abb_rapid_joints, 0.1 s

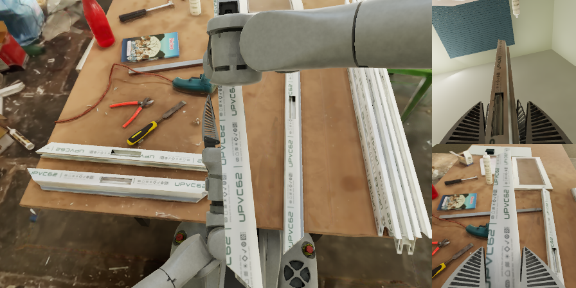R joints 41 -13 -124 -99 163 -2 -51, 657 61 318, 68 9 -73, 13 -99 -1, 59. L joints 79 15 46 -78 -164 27 -59, 596 67 250, 89 3 46, -13 97 18, 68. Camera 122 9 833, 51 10 -85, 10 -99 -6
T_ROB_R: MoveAbsJ [40.8,-12.9,-124.0,-99.1,162.7,-1.8,-51.0], vmax, fine, tool0;
T_ROB_R: g_MoveTo 58.5;
T_ROB_L: MoveAbsJ [79.3,15.2,45.7,-78.0,-164.0,27.3,-58.8], vmax, fine, tool0;
T_ROB_L: g_MoveTo 67.8;

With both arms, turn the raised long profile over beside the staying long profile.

T_ROB_R: g_MoveTo 18.1;
T_ROB_L: MoveAbsJ [79.2,10.7,42.9,-73.4,-161.5,31.5,-58.2], vmax, fine, tool0;
T_ROB_L: g_MoveTo 69.7;
